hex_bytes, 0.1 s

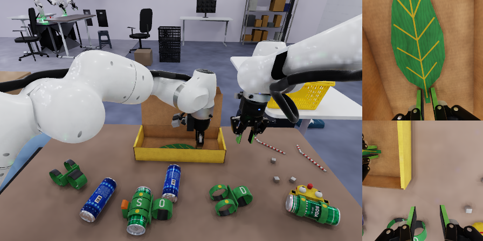R 242 462 597, -7 100 -5, 99 7 9, 44. L 85 577 683, 0 100 0, 4 0 100, 18. Camera 595, 1 54 84, 100 -1 0

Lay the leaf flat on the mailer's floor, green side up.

76C7DB81F9117C86A06217FC7FF804800800800C3F
